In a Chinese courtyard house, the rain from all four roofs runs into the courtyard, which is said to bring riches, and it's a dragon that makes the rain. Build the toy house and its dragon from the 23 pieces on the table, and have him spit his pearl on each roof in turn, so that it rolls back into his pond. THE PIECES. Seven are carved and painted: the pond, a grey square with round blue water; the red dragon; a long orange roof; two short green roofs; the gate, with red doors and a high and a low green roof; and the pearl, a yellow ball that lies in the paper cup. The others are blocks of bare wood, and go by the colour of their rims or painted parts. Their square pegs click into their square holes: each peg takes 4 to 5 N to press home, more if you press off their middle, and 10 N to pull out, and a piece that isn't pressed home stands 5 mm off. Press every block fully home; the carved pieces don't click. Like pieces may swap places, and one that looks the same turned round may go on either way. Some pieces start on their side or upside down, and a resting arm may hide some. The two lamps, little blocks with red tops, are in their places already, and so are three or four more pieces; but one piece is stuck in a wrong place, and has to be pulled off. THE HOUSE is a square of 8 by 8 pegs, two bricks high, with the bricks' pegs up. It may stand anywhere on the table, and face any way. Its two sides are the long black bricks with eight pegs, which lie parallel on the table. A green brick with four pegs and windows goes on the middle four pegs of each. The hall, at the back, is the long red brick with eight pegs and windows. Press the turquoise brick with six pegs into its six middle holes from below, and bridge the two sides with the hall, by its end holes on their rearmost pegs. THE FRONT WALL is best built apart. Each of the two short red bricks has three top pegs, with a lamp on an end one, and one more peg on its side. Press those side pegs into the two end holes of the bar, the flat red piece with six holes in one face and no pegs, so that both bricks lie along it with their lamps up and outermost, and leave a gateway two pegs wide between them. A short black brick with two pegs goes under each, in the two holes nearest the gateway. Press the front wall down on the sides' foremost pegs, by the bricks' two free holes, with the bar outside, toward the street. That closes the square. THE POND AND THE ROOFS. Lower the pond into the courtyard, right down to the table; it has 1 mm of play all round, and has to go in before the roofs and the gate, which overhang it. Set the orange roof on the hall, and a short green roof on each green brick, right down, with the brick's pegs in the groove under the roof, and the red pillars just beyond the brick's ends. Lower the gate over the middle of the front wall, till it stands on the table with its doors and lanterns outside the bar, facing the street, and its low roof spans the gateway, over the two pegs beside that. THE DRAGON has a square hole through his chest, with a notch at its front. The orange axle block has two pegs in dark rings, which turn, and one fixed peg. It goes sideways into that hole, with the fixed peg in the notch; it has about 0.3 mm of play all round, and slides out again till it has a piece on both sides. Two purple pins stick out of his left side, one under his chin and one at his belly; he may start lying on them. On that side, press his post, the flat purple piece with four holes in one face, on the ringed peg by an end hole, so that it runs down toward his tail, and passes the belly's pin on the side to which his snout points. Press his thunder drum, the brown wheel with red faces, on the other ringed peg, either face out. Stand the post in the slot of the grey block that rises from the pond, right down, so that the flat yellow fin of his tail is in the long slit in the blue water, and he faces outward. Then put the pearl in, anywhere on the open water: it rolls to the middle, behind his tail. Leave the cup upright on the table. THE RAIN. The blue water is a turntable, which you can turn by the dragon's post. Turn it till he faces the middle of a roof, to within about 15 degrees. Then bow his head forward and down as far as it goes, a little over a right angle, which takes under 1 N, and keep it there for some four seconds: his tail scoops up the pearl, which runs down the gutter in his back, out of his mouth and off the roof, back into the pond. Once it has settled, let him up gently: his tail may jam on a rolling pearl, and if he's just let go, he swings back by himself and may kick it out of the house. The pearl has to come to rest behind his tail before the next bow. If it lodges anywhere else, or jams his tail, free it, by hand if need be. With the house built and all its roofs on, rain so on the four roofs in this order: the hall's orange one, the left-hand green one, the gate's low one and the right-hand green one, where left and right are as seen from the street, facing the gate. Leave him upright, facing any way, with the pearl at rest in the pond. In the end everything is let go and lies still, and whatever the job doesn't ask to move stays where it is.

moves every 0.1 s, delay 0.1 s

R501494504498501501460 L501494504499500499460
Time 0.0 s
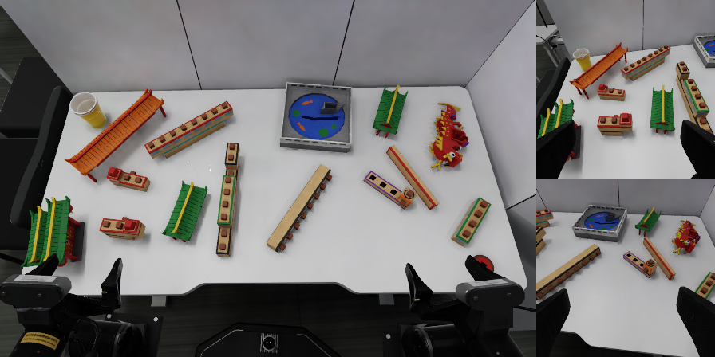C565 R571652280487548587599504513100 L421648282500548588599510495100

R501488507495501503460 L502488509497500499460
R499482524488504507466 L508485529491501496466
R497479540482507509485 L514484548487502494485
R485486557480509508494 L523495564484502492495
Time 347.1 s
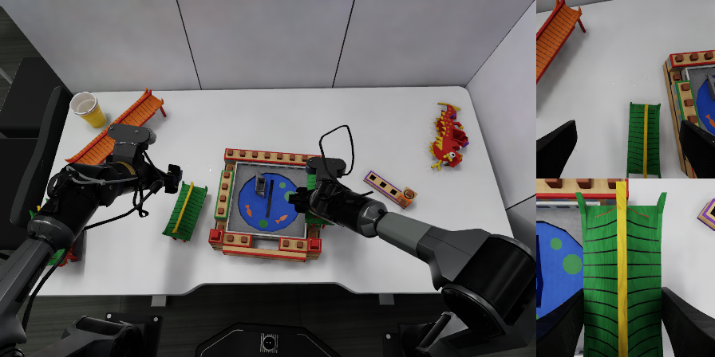C565 R528689325504593536600499490066 L438665332510585552598501481098

R493496503502499502490
R493496503502499502490
R494496503502499502490
R494495503502498502490
R494495503502498502490
R494495503502498502490
R494495503502498502490
R494495503502498502490
R494495503502498502490
R494495503502498502490
R494495503502498502490
R494495503
R495496503
R496497502
R498497501
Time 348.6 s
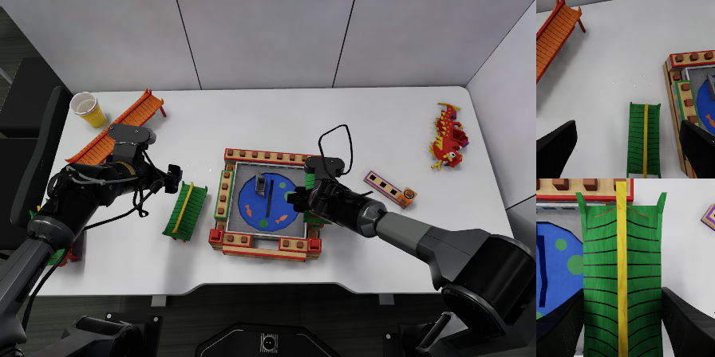C565 R526689325502593537600501492066 L438665332510585552598501481098

R499498501
R499498501
R499498501
R499498501
R499498501
R500498501
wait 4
R499500499
R498501497500501500490
R498501498
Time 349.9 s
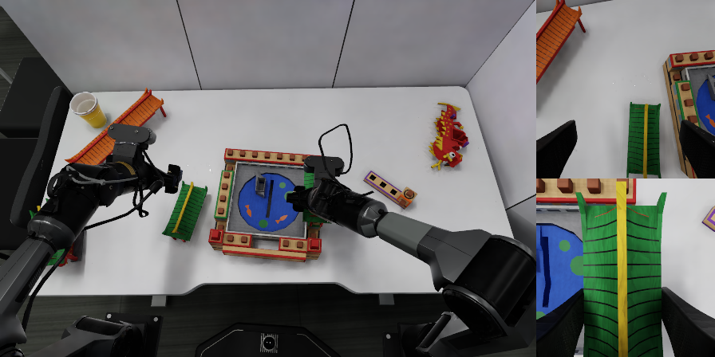C565 R526688325502593538600501493066 L438665332510585552598501481098

R499501498
hold
hold
hold
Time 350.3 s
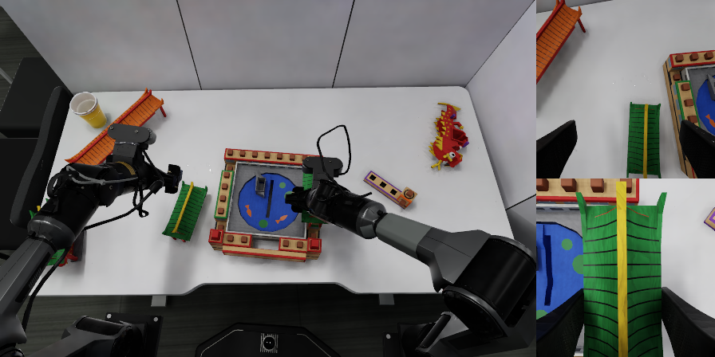C565 R525688325502592538600501493066 L438665332510585552598501481098

R501502499
R501502499
hold
R501502499
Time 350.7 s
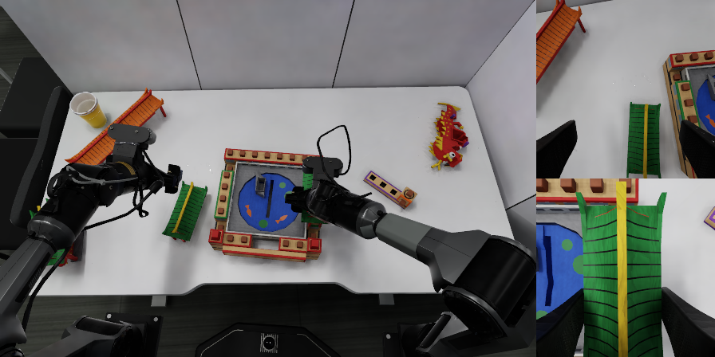C565 R525688325502592538600502492066 L438665332510585552598501481098

R501502499
R501501499
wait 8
R502503500
R503505500499501499490
R503508500
R502510500
R502511500
R502512501
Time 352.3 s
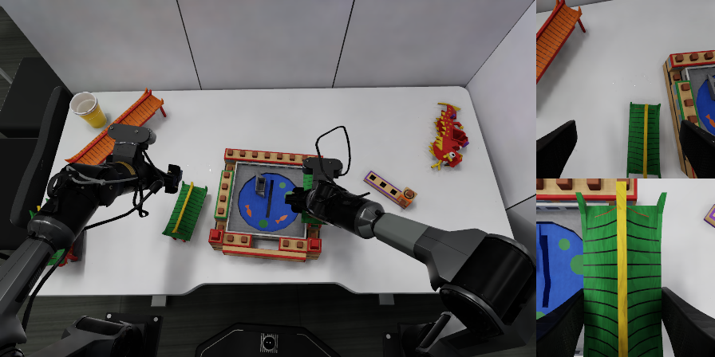C565 R526690325503593537600501491066 L438665332510585552598501481098

R501512501
R500512501
R500511501
R500511501
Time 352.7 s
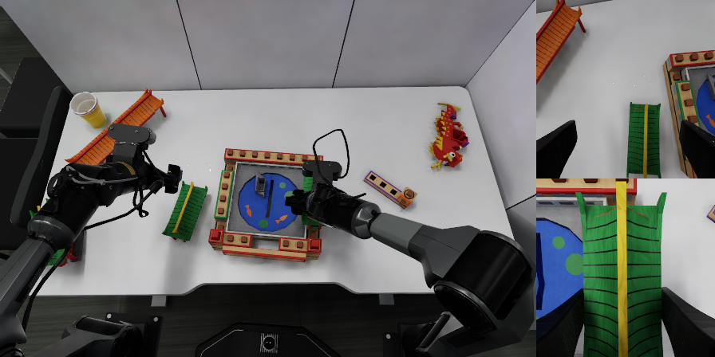C565 R526693325503593537600500491066 L438665332510585552598501481098

R500512501
R500511500
R501512500
R501512500
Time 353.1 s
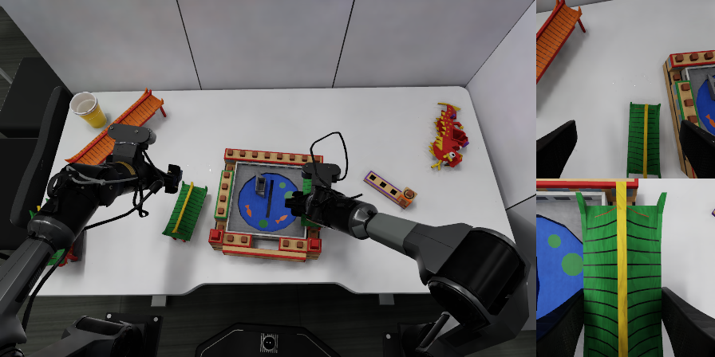C565 R526695325503593537600500491066 L438665332510585552598501481098

R501511500
R502510499
R503510497499501500490
R504510496498501499490
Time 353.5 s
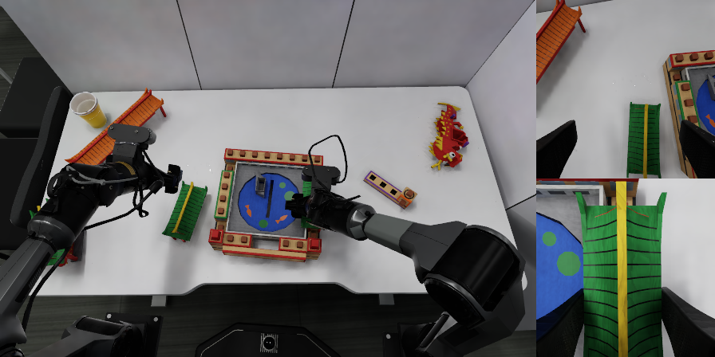C565 R526698325503593538600501491066 L438665332510585552598501481098

R505510496497501498490
R507512494496501498490
R508514493496501497490
R508515492495501497490
R500500500500500500490
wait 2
R501502500
R501502500500500500521 L502502498497500500488
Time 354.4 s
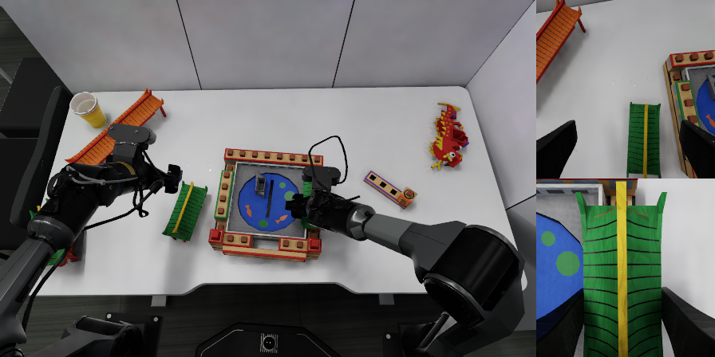C565 R526698325503593538600501490066 L438665332510585552598501481098

R501502500499500500521 L504505496494500500488
R502502500499500500517 L508525487484502502493
R501502500 L511545479475502503500
R501502499 L512562468468503505500
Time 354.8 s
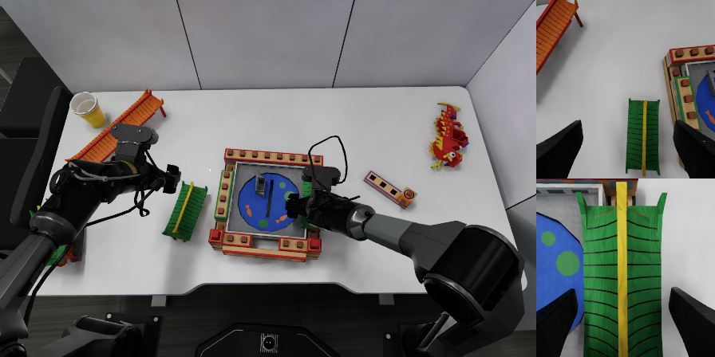C565 R526698325503593538600501491085 L439670330509590542598500479086

L512568461465503507500
R500494496 L509562462469502507500
R500486493 L505555463473501507500
R502476492500499500500 L501540472482501505500
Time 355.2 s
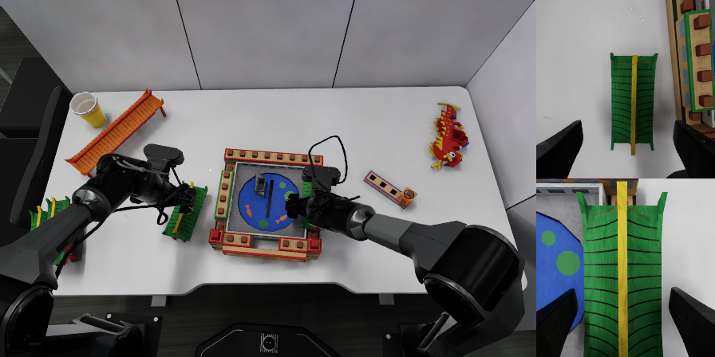C565 R526697324502593538600501491085 L443689320503599511597499477086

R504469492500497500500 L499529479488501504500
R511462497500491501500 L499517486493500503500
R517458502500486502500 L499510491495500502500
R522456505502481502500 L499506494497500501500
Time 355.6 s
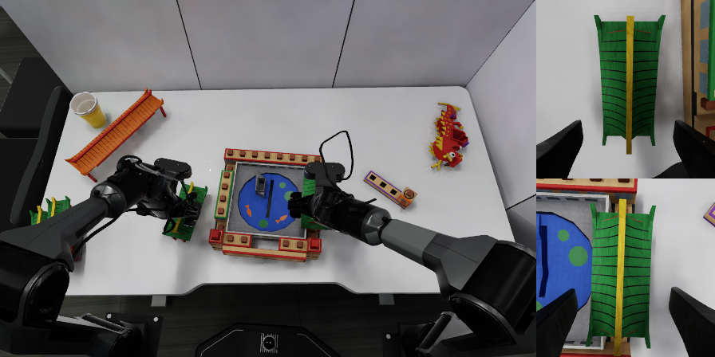C565 R528685323498592538600502499085 L443695316501600503597500476086

R525456506504479502500 L499505495
R525457505507477502500 L499505495
R524459503508477502500 L499505495
R521467501509479501500 L499505495
